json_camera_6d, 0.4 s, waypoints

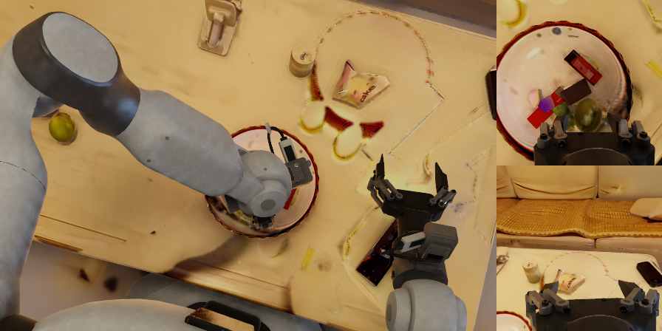R 267 -8 1026, 12 -71 69, 99 16 -1, 90. L 15 77 1210, 0 18 98, 35 92 -17, 61. Camera 1266, 0 -18 -98
{"right": {"position": [0.267, -0.008, 1.026], "rotation": [0.101, -0.682, -0.724, 0.987, 0.158, -0.011], "gripper": 0.090}, "left": {"position": [0.015, 0.077, 1.210], "rotation": [0.938, -0.340, 0.062, 0.346, 0.922, -0.172], "gripper": 0.061}}

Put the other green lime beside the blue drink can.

{"right": {"position": [0.267, -0.008, 1.026], "rotation": [0.101, -0.682, -0.724, 0.987, 0.158, -0.011], "gripper": 0.090}, "left": {"position": [0.014, 0.080, 1.222], "rotation": [0.939, -0.339, 0.062, 0.345, 0.923, -0.170], "gripper": 0.020}}
